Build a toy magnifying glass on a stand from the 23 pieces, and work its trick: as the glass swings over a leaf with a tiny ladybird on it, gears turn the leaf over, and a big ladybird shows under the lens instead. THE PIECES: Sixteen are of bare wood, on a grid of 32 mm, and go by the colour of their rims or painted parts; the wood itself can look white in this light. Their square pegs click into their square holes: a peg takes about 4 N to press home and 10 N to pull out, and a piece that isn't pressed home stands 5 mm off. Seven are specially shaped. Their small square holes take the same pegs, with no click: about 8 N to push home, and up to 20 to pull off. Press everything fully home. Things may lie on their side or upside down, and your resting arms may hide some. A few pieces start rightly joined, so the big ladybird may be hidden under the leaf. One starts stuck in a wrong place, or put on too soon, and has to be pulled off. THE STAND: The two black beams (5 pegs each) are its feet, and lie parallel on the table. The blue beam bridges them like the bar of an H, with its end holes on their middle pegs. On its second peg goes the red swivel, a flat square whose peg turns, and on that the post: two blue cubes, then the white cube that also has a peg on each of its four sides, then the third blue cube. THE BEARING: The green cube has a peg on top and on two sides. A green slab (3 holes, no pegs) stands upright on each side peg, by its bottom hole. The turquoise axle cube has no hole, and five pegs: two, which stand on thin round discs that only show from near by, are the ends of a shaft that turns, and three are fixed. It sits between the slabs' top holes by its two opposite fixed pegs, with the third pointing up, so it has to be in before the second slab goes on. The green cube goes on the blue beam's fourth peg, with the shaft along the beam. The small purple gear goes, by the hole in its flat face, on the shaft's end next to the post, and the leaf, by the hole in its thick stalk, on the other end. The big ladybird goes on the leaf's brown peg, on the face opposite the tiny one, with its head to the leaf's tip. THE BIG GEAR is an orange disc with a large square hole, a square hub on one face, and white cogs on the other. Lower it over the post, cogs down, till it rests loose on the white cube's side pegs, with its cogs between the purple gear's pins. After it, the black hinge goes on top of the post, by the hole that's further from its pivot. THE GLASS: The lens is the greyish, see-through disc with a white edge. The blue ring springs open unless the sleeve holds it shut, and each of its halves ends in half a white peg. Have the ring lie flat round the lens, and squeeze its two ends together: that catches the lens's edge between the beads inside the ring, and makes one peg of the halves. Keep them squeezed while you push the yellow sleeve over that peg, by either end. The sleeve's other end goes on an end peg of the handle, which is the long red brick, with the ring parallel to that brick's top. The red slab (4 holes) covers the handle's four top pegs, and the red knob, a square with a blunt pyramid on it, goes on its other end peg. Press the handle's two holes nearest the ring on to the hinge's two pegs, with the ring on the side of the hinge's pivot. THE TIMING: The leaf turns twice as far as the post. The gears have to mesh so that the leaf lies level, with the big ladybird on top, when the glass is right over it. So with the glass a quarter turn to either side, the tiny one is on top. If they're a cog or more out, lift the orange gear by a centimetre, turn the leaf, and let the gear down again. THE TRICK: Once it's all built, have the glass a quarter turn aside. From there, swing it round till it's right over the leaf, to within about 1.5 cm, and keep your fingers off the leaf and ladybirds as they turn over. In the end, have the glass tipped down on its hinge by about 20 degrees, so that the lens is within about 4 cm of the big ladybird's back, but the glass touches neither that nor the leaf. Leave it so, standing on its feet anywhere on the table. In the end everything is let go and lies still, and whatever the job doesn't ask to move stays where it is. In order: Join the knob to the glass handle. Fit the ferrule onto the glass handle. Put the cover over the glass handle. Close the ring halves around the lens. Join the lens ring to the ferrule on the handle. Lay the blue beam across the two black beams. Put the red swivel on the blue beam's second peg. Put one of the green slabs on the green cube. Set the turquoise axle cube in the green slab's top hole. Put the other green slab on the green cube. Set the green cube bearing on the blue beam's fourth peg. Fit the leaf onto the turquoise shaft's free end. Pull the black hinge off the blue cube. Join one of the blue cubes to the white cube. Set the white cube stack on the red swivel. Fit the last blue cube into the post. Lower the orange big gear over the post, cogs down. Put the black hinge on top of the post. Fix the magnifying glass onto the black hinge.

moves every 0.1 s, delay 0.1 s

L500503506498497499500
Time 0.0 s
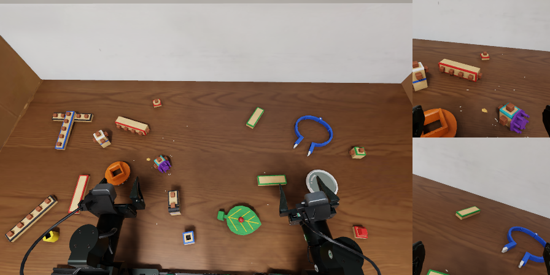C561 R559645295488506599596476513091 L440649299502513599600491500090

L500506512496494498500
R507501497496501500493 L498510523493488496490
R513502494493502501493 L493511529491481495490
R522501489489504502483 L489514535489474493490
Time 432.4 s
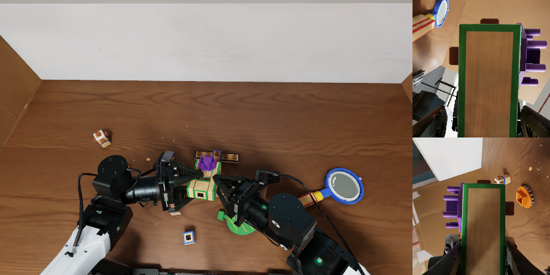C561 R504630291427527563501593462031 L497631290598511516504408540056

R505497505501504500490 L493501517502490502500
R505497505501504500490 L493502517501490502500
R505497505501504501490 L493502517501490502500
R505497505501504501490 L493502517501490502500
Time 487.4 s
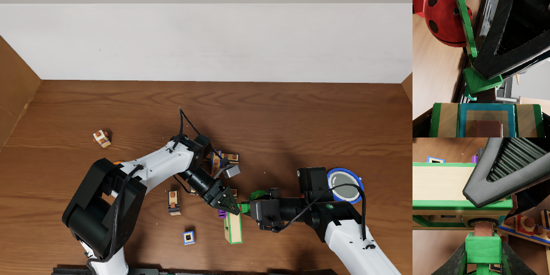C561 R523659281415550514496467594024 L518659278574533442518406469064

R508499503506497505490 L497503502
R507500503505499501490 L496504503
R507502503503500500490 L496505502
R506502503 L496506502501499503490
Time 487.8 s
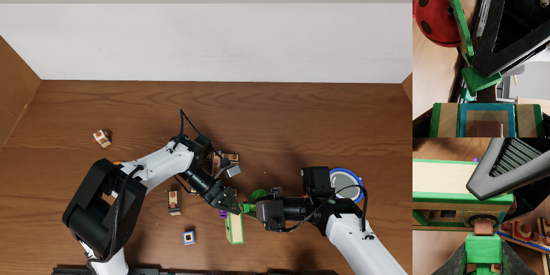C561 R524658281411545513495463593024 L519658278575531442516406470064

R506503503 L495506502501499503490
R506503503 L495507502501499503490
R506503503 L495507502501500503490
R506504503 L495507502501500503490
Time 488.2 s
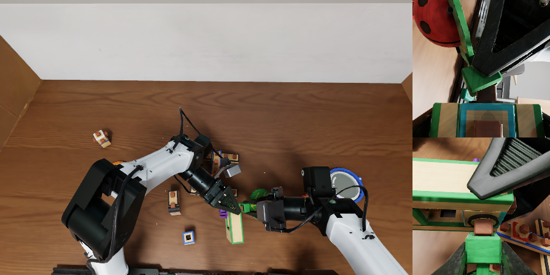C561 R524658281411544513495462593024 L519657278575531442516406470064

R506504503 L495507502501499503490
R506504502 L495507502501499503490
R506504502 L495507502501499503490
R506504502 L495507502501500503490
R506504502 L495507502500499504490
R506504502 L495507502501499503490
R508505503499502497490 L495507502500499503490
R511507504499502496490 L495507502500500504490
R512507505499502495490 L495507502500499504490
R511507506500502495490 L494507503501499503490
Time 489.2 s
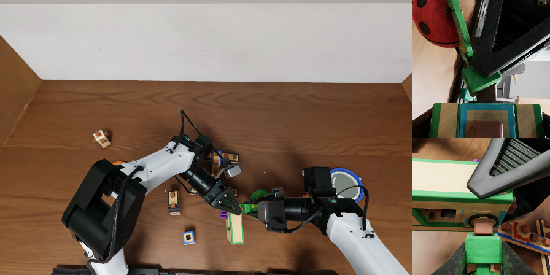C561 R525658280411543512495463593024 L519657277575531441515406470064

R511507507501502494490 L494507504501499503490
R508505506501502495490 L494507504501499503490
R505504505501502496490 L494507504500499504490
R504503504501502496490 L494507504500499504490
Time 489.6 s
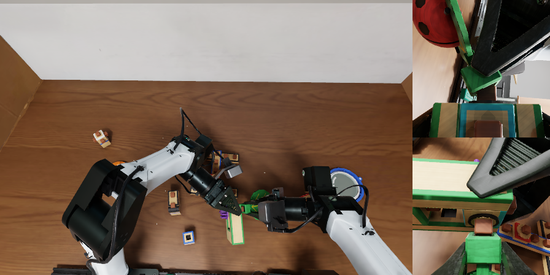C561 R525658280410543512495463593024 L519657277575531441515406470064

R505504505501503496490 L494507504501499504490
R505504504500503496490 L494507504501499504490
R505504503500503497490 L494507503500499504490
R505504503500502497490 L494508503501499504490
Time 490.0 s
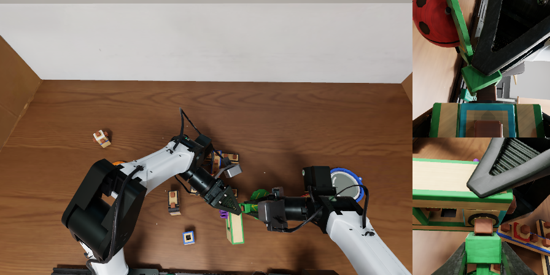C561 R525658281410543512495463593024 L519657277575531442515406470064

R505504502500502497490 L494508503501499504490
R505504503500502497490 L494508503501499504490
R505504503500502497490 L494508502500499504490
R505504503500502497490 L494507502501499504490
R505504503500502497490 L494508502501499504490
R505504503500502497490 L494508502500499504490
R505504503500502497490 L494508502500499504490
R505504503500502497490 L494508502500499504490
R505504502500502497490 L494508502500499504490
R504504502500502497490 L494508502500499504490
R504504502500501497490 L494508502500499504490
R504504502500501497490 L495507502500499504490
R504504502500501497490 L495507502500499503490
R504504502500501497490 L495507502500499503490
R504504502500501497490 L495507502500499503490
R504504502500501497490 L495507502500499503490
R504504502500501497490 L495507502500499503490
R504504502500501497490 L495507502500499503490
R504504502500501497490 L495507502500499503490
R504504502500501497490 L495507502500499503490
R504504502500501497490 L495507502500499503490
R507506504500502495490 L495507502500499503490
R509508505500503493490 L495507502500499503490
R511509506501503492490 L495507502500499503490
R510509506501503492490 L495507502500499503490
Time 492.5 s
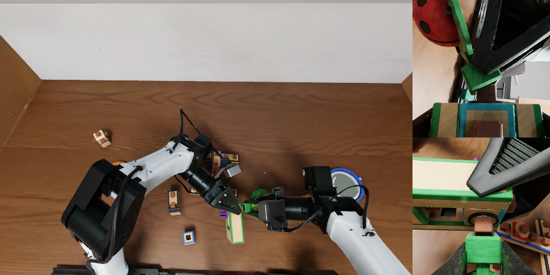C561 R525659281411544513496464593024 L518658278575532442516406469064

R508506507503502494490 L498504498
R503502506503501497490 L504499490497503499490
R499499503503500499490 L506496489496503498490
R499500502 L507495490497502497490
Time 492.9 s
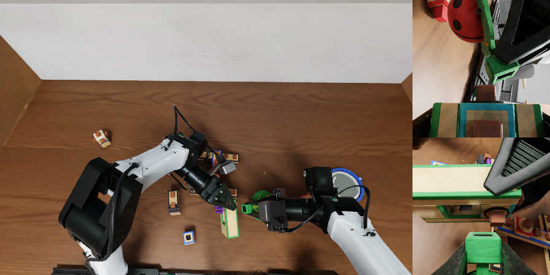C561 R526659280412545513496465594024 L516660281575538445522408466064

R501500503 L507495490496502496490
R501503503 L507494489496502496490
R501504503 L507494489496502496490
R501504503 L507494489496502496490
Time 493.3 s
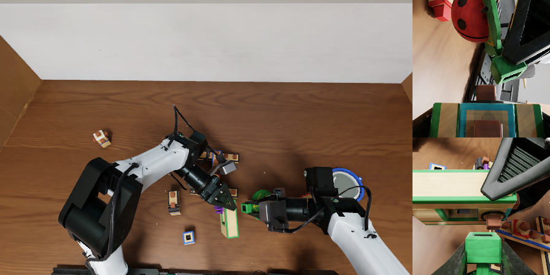C561 R526658280411544513496464593024 L516661281574538445522409466064

R501504503 L507494489496502496490
R502504503 L507494489496502496490
R502504503 L507494489496502496490
R502504503 L507494489496502496490
R502504503 L507494489496502496490
R502504503 L507493491496502496490
R502504503 L506494493497502496490
R502504503 L505496496498501497490
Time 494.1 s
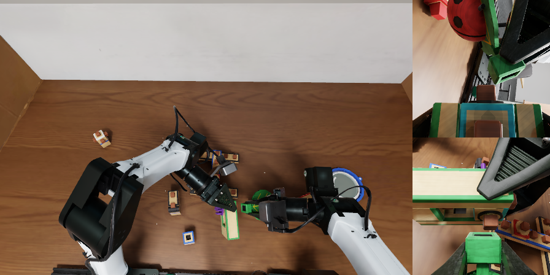C561 R526658280411544513496464593024 L516660280575536444521408468064

R501504502 L503497497
R501503501 L503497497
R501502500 L503498497
L503498497
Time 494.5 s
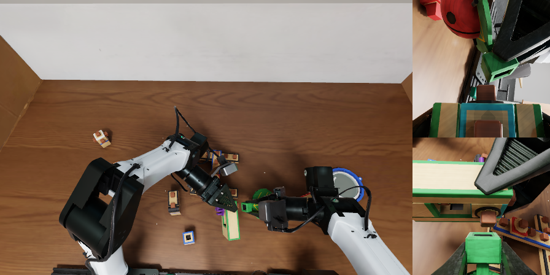C561 R526659281412545514496462593024 L516660280575536444520407468064

L503498497
L503498497
L503498497
L502498497
L501499498
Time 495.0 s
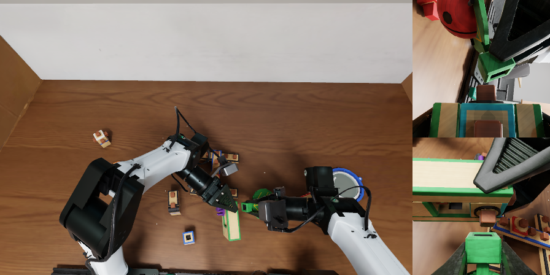C561 R526659281412545514496462593024 L517659280575535444519407469064

hold
hold
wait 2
R498498505
R497496509500500501490
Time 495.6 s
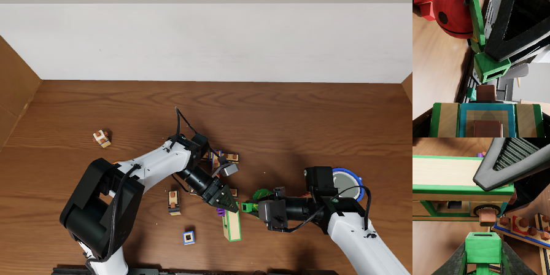C561 R526659281412546514496463593024 L517659279575534444519407469064

R497495509
R497493510503500501490
R497490510505499501490
R496493507504499501490
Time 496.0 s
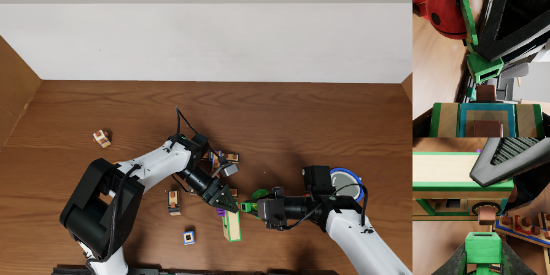C561 R526660282412546513496465594024 L517659279575534443518407469064

R496495503503500500490
R496497500
R498498498
R497499497
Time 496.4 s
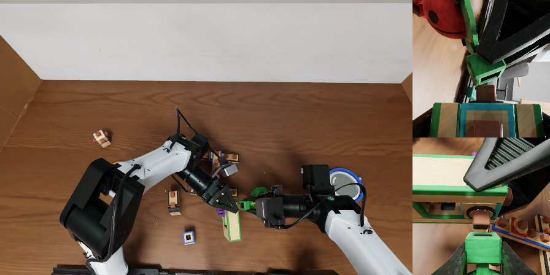C561 R525659283412545514495463593024 L517659279575534443518407469064

R497500497
R497499498
R497499498
R498499499
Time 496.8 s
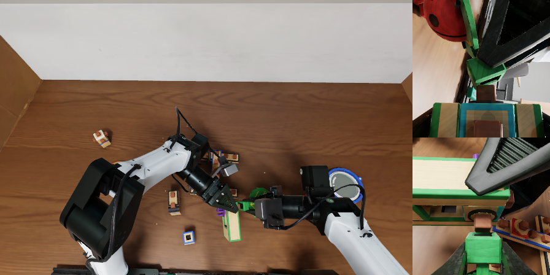C561 R524659282412546514496463593024 L517659279575534443518407469064

R498499498
R498498498
R498498498
R498498498
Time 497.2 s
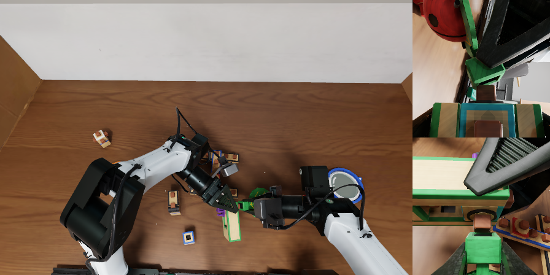C561 R524660282412546514496464593024 L517659279575534443519407469064

R498498498
R498498498
R498498498
R498498498
R499498498
R499498498
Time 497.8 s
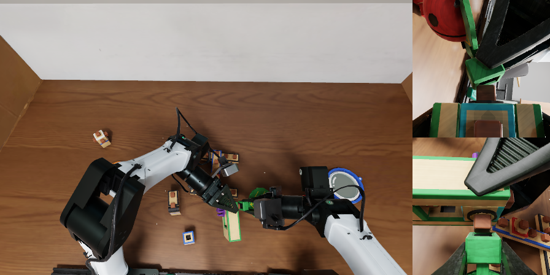C561 R524660282413546515496463593024 L517659279575534443519407469064

R499498498
R499498499
R500500499499501497490
R502502499500503493490
R503498501501504488490
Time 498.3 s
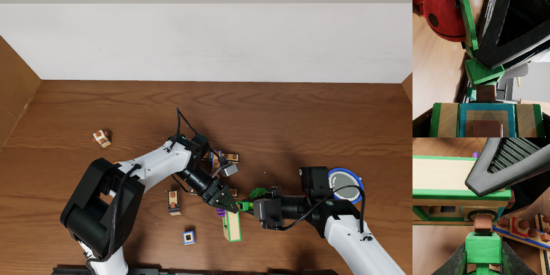C561 R524660282413548515496462593024 L517659279575534443518407469064

R505495504502505486490
R506495506502506485490
R507494509503507484490
R508494511504508483490
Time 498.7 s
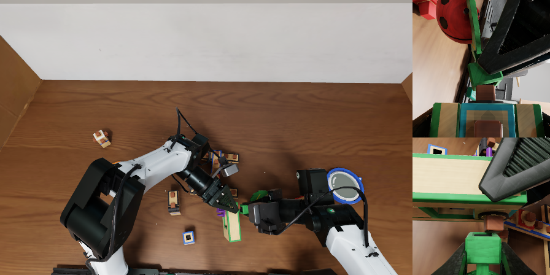C561 R524660280421559517493464593024 L517659279575534443518407469064

R509494512504509483490
R510497511504508485490
R510499510504508487490
R508498510503506491490
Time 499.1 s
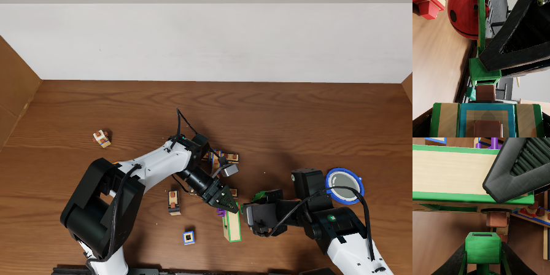C561 R525661280431569521492463593024 L517659279575534443518407469064

R506496509503505494490
R505495509502503496490
R503493508503502497490
R502492508503502498490
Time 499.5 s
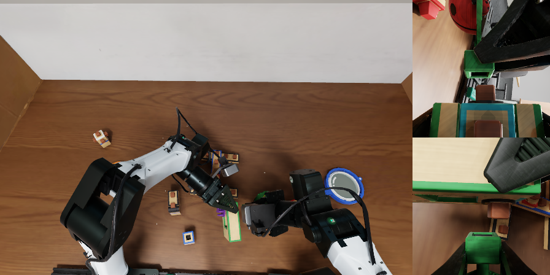C561 R527662280435573523493464593024 L517659279575534443518407469064

R502492508503502498490
R502492508503501499490
R502492508503501499490
R502491508503501499490
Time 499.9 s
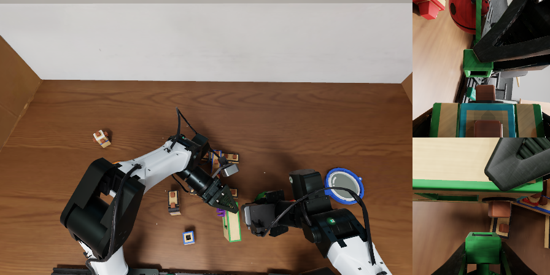C561 R527662280436573524493464593024 L517659279575534443518407469064

R501492508503501499490
R501491508503501499490
R502491508503501499490
R502491508503501499490
R501504500492501497490
R501517492481500495490
R499505502488500497490
R497487516499500500490
R495473520509500502490
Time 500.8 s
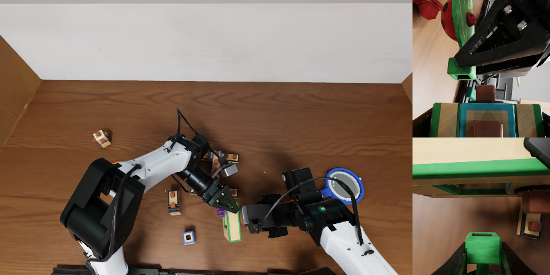C561 R527667277439578511492480598024 L517659279575534443518407469064

R494474515510500502490
R495482508507500501490
R496485508505501501490
R497488509504501500490
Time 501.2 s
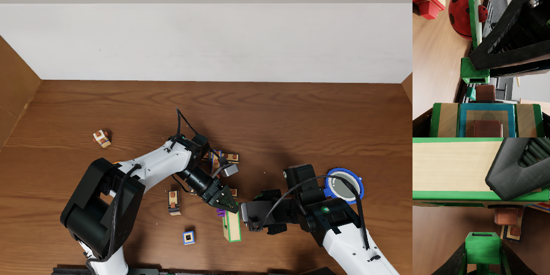C561 R525662279437577515491474596024 L517659279575534443519407469064

R498489510504501500490
R499489511504501500490
R499489511504501500490
R499489511504501500490
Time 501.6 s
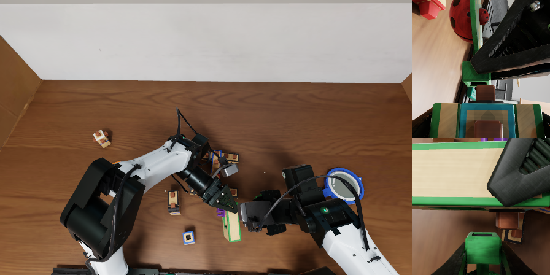C561 R525662279437576514491475596024 L517659279575534443519407469064

R499489511504501500490
R499490511504501500490
R499490511505501500490
R500493508503501499490
R501495506
R501494506
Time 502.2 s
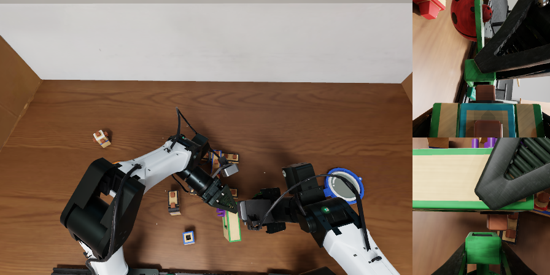C561 R525661280437576516492473596024 L517659279575534443519407469064

R501495506
R501495506
R501495506
R501495506
R501495506
R501496505
R501495505
R501497504
R501498503
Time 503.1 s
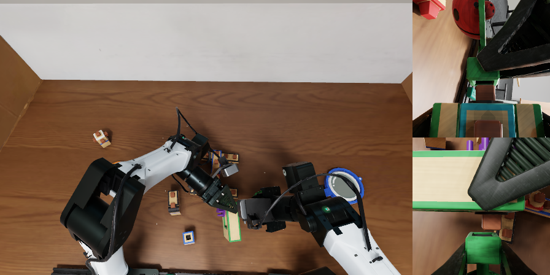C561 R525660281437576517492472596024 L517659279575534443519407469064

R501498503
R501498503
R501498503
R501498503
R501498503
R501499502
hold
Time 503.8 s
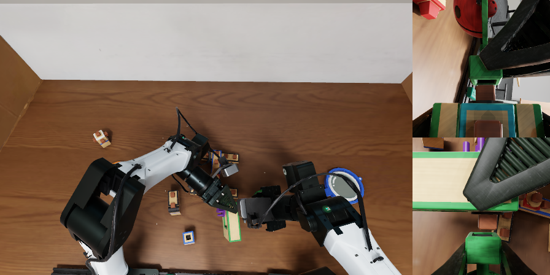C561 R525660281437576518492471595024 L517659279575534443519407469064

hold
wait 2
R500505499497500499490
R501510497494500499490
R501510497494500499490
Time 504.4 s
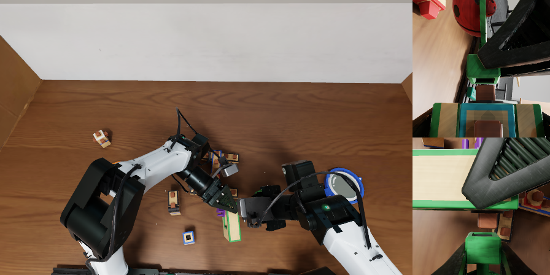C561 R525661281438577516492473596024 L517659279575534443519407469064

R500507497496500499490
R499503498
R500502498
R500495501503500501490
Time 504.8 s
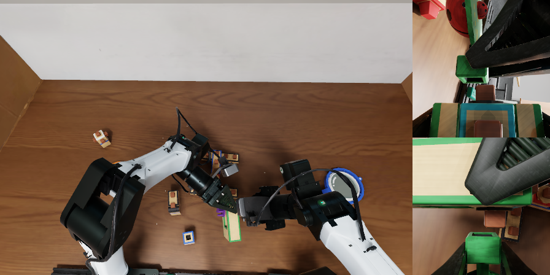C561 R525662281439578513492477597024 L517659279575534443519407469064

R499489503506500502490
R497488504506500502490
R496489504506500502490
R496493503504500501490
R496495501503500501490
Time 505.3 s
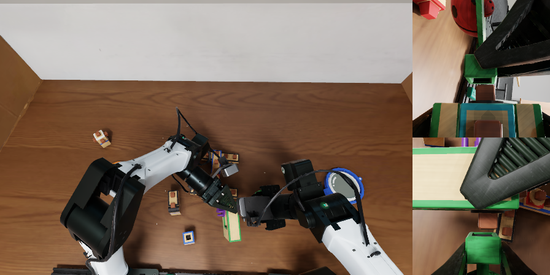C561 R525660282438577516492474596024 L517659279575534443519407469064

R497495501
R497495502
R496495501
R495495501
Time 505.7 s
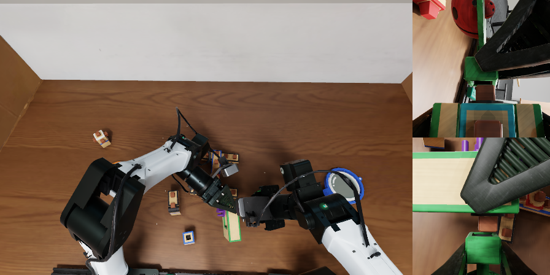C561 R524660281438577516492474596024 L517659279575534443519407469064

R496495502
R497496502
R498496502
R498496502
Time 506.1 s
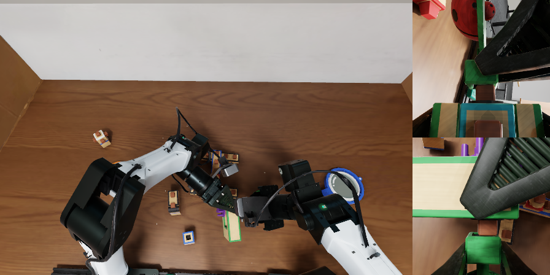C561 R524660281439577516492473596024 L517659279575534443519407469064

R498496501
R498496501
R498496501
R498496501
R498496501
R498497501
R499498500
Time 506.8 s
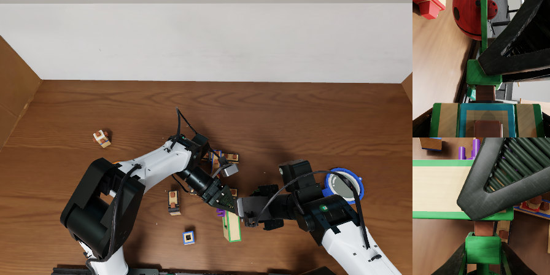C561 R523659282438577518492471596024 L517659279575534443519407469064

hold
hold
R497499499498500500490
R495499498496500500490
R482490496496496506490 L506497503503501496490
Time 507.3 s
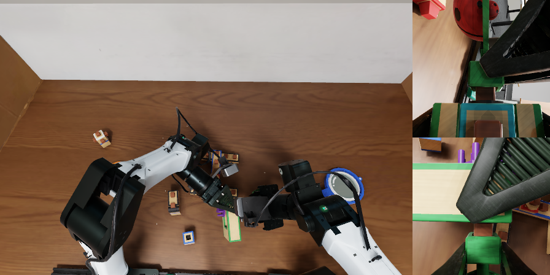C561 R523659282438576518492471595024 L517659279575534443519407469064

R469480493498492514490 L512495506505501493490
R461470488499487520490 L518491508507501489490
R457462483499484525490 L522488508508502486490
R450453476498479531490 L524485507507503485490
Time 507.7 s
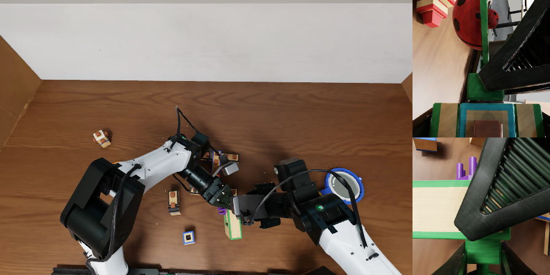C561 R522659283440578520493470595024 L518660281576534445516408464064

R441444469496474537490 L527481505506504483490
R441444466495473538490 L525480502504504484490
R441444464493473538490 L524480500503504485490
R455461468491480529490 L515485494498503492490
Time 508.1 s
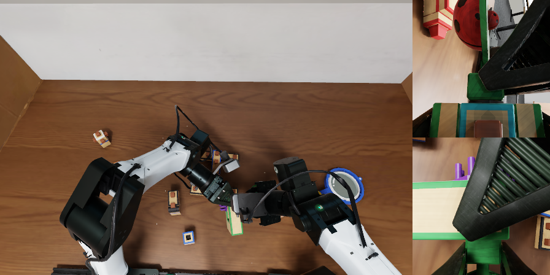C561 R523659286443578524493466594024 L519660283578535447513410459064

R470477475490488520490 L506490490493502499490
R482488479489493513490 L499493486490501503490
R497500486491498504490 L494497487490501506490
R498499491494498502490 L497498491494501504490
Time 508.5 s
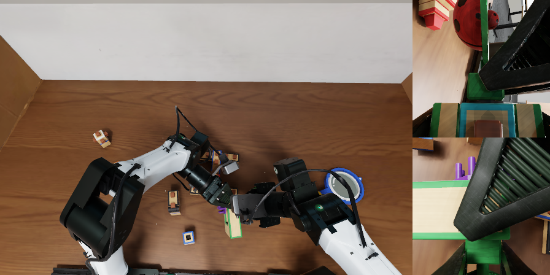C561 R522659284440578520493470595024 L518660281576534445516408465064

R498499495497498502490 L499499497
hold
hold
R499500499499499501526
R499500499499499501526
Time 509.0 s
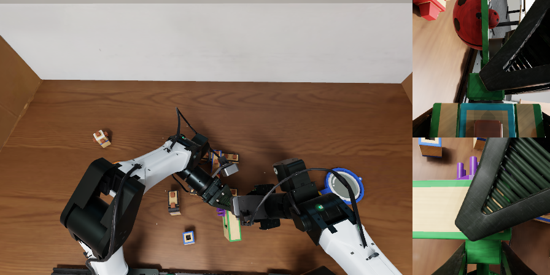C561 R521659282438577516493474596026 L517659279575534443519407470064

R499500499499499500520
L501499501
L502497501
R500503498 L502497501
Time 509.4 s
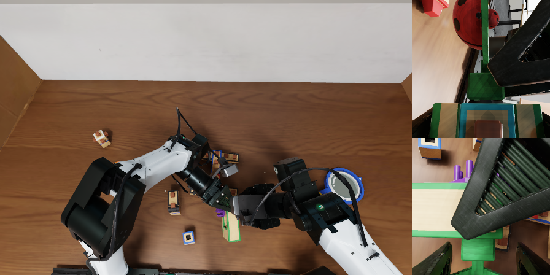C561 R521658282438577517493473596048 L517660279574535443520407470064

R501503498 L502497501
R500503498 L502497501
R500503499 L502497501
R500502499 L502497501
R500502499 L502497501
R500502499 L501498501
R500503499 L501498500
R500503498
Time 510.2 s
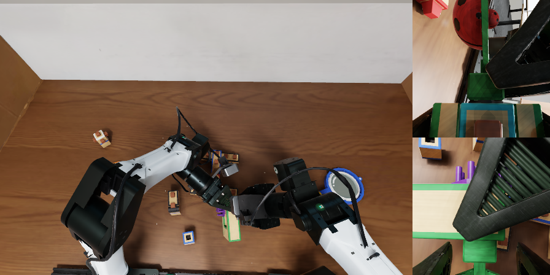C561 R521658282438577516493474596048 L517660279575535443520407469064

R500502498
R500502499
R500502499
R500502499
R500502499
R505493498501500500500
R510484498502501501500
R515475498504500501500
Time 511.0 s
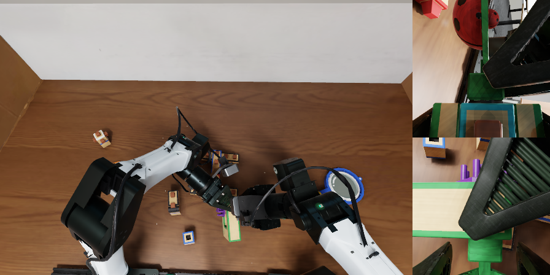C561 R522658281439578514492476597048 L517660279575535443520407469064

R518470500505500502500
R514477500504498501500
R510484501503497501500
R505491501503497501500
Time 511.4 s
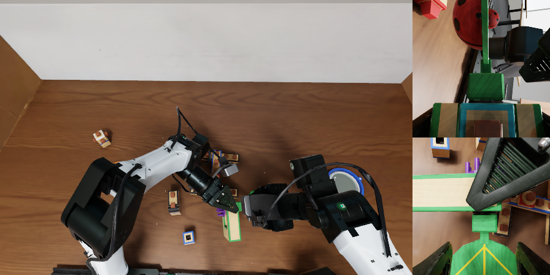C561 R527650279439578515494476597048 L517659279575534443519407469064

R503496502503498501500
hold
hold
hold
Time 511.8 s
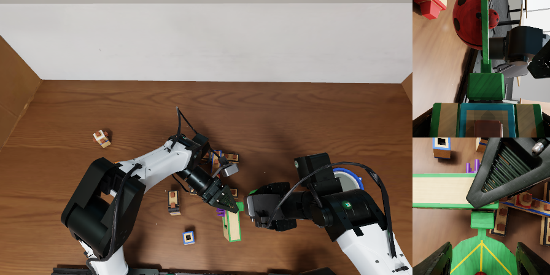C561 R527649279438577515492474596048 L517659279575534443519407469064

hold
hold
hold
hold
